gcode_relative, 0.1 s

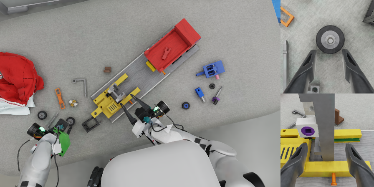R 269 24 82, 84 47 -27, 48 -87 -3, 40. L 237 245 20, 44 -38 -82, -73 -67 -8, 28. Camera 204 9 1023, 9 -3 -100, -22 -97 1

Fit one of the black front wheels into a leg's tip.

T1 G91 G1 X0.0 Y0.0 Z0.0 A0.0 B0.0 C0.0 S41.2
T2 G91 G1 X1.1 Y0.1 Z-0.8 A-0.1 B-0.5 C-1.4 S41.2
